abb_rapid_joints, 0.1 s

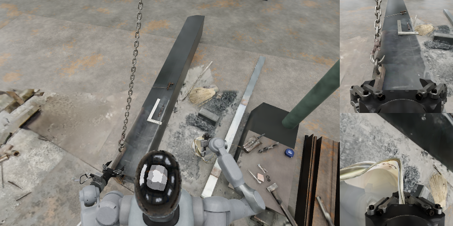R joints -38 44 5 105 -42 -19 -64, 563 -248 98, 58 16 -80, 80 11 59, 9. L joints 108 -82 -74 -137 -13 35 45, 303 331 156, 79 -21 -57, -25 -97 1, 97. Camera -105 -39 1382, 56 3 -82, 6 -100 0
T_ROB_R: MoveAbsJ [-38.1,44.1,4.7,104.9,-41.6,-19.2,-64.4], vmax, fine, tool0;
T_ROB_R: g_MoveTo 9.1;
T_ROB_L: MoveAbsJ [108.4,-82.0,-74.5,-136.6,-12.9,35.4,45.5], vmax, fine, tool0;
T_ROB_L: g_MoveTo 96.6;

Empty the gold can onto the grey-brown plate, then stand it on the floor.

T_ROB_R: MoveAbsJ [-34.6,47.4,0.1,102.4,-43.3,-18.9,-68.2], vmax, fine, tool0;
T_ROB_R: g_MoveTo 0.0;
